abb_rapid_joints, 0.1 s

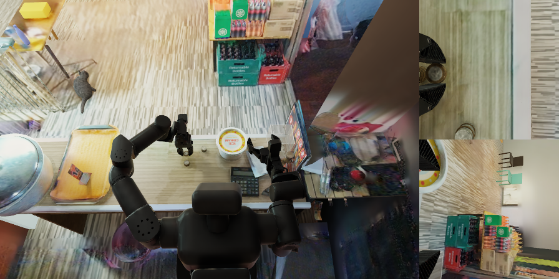R joints 2 -8 -13 -159 -20 78 2, 474 -236 207, 95 13 -28, 13 -99 0, 105. L joints -92 35 -101 -75 167 48 71, 485 146 43, 0 -1 -100, -1 -100 1, 29. Camera -173 21 1274, 51 -1 -86, -4 -100 -2
T_ROB_R: MoveAbsJ [2.1,-7.8,-12.8,-158.9,-20.0,78.3,1.9], vmax, fine, tool0;
T_ROB_R: g_MoveTo 105.2;
T_ROB_L: MoveAbsJ [-92.3,34.5,-100.7,-75.1,166.7,48.1,71.4], vmax, fine, tool0;
T_ROB_L: g_MoveTo 28.9;

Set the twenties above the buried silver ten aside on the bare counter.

T_ROB_L: MoveAbsJ [-91.4,32.6,-100.9,-70.9,165.1,49.8,69.6], vmax, fine, tool0;
T_ROB_L: g_MoveTo 16.9;
